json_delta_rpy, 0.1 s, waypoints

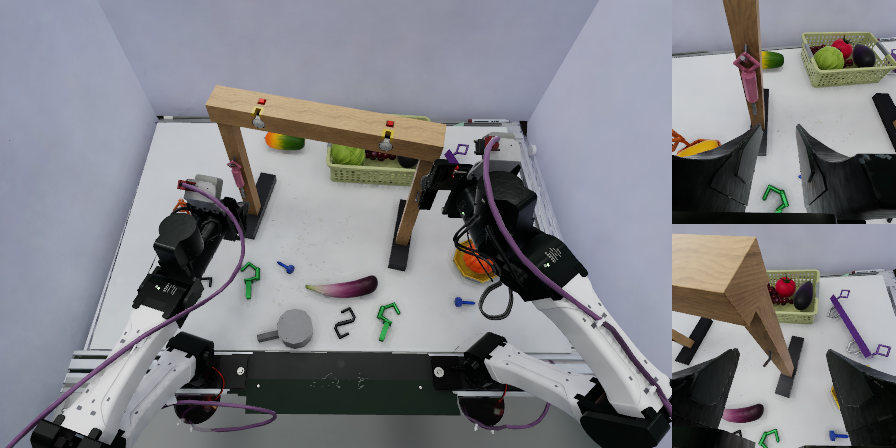R 272 -194 352, 97 10 -24, 6 -99 -14, 92. L 290 218 243, 96 -26 -12, -25 -96 9, 36. Camera -172 21 944, 51 -1 -86, 0 -100 1

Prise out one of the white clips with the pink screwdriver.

{"left": {"position": {"x": 21.1, "y": 8.4, "z": -2.4}, "rotation": {"roll": 1.4, "pitch": -8.5, "yaw": -0.4}, "grip": 0.39}}
